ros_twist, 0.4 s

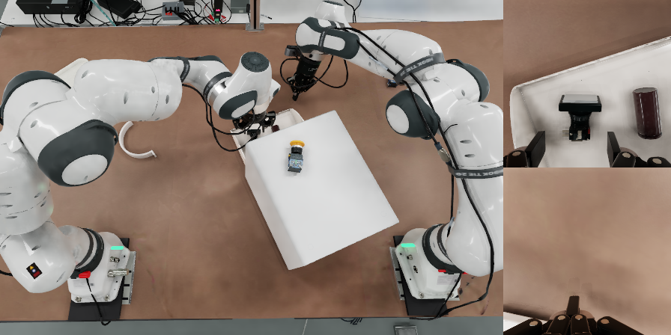R 586 -147 25, -38 25 -89, 27 -89 -37, 0. L 404 19 95, 0 0 -100, 7 -100 0, 62. Camera -95 27 1024, 36 0 -93, -1 -100 -1

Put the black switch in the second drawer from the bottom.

right_twist: {linear: {x: 0.000, y: 0.000, z: 0.000}, angular: {x: 0.00, y: 0.00, z: 0.00}}
right_gripper: {position: 0.000}
left_twist: {linear: {x: 0.000, y: 0.002, z: -0.054}, angular: {x: 0.00, y: 0.01, z: -0.02}}
left_gripper: {position: 0.062}
